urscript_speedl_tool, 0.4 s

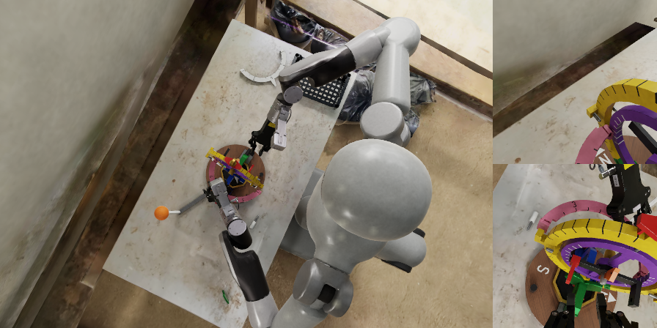R 37 1158 203, -39 66 -64, -92 -32 24, 23. L -120 1219 91, -39 62 68, 89 8 44, 20. Camera 1434, 0 99 13, 100 0 0

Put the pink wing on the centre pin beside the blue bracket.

speedl(in_tool([0.000, 0.000, 0.000, 0.00, 0.00, 0.00]), a=5) # right
rq_move(172) # right
speedl(in_tool([0.000, 0.001, 0.000, 0.00, 0.00, 0.00]), a=5) # left
rq_move(255) # left
